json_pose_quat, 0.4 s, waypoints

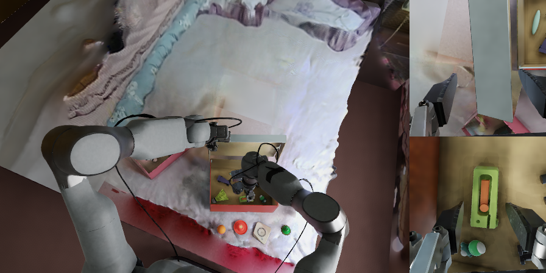R 461 -58 49, -14 -14 -98, 83 53 -19, 47. L 567 156 345, 44 -9 -89, -86 -33 -39, 65. Camera 120 29 1289, 41 17 -90, 38 -93 0
{"right": {"position": [0.461, -0.058, 0.049], "rotation": [0.027, -0.477, -0.873, 0.096], "gripper": 0.047}, "left": {"position": [0.567, 0.156, 0.345], "rotation": [0.095, -0.788, 0.571, -0.209], "gripper": 0.065}}

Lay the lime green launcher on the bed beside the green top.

{"right": {"position": [0.458, -0.059, 0.036], "rotation": [0.020, -0.478, -0.872, 0.107], "gripper": 0.048}, "left": {"gripper": 0.064}}
